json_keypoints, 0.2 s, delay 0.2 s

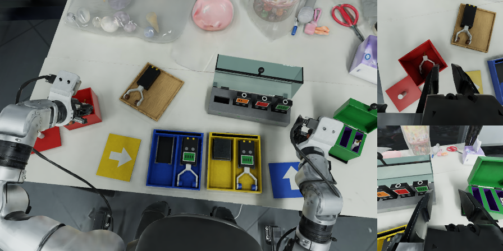R 365 -255 105, 90 -16 -39, -18 -98 -1, 48. L 319 324 102, 52 -10 -85, -16 -99 2, 23. Camera 94 17 692, 34 5 -94, 15 -99 0
{"right": {"points": [256.3, -235.3, 152.5, 371.1, -221.6, 105.7, 358.6, -288.5, 105.0]}, "left": {"points": [255.8, 336.0, 203.3, 315.1, 302.6, 102.1, 322.1, 345.4, 101.4]}}

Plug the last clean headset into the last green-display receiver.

{"right": {"points": [247.9, -281.3, 168.1, 359.6, -274.6, 113.3, 342.8, -339.8, 112.5]}, "left": {"points": [248.2, 319.4, 206.9, 321.4, 278.5, 118.2, 330.6, 321.6, 117.0]}}
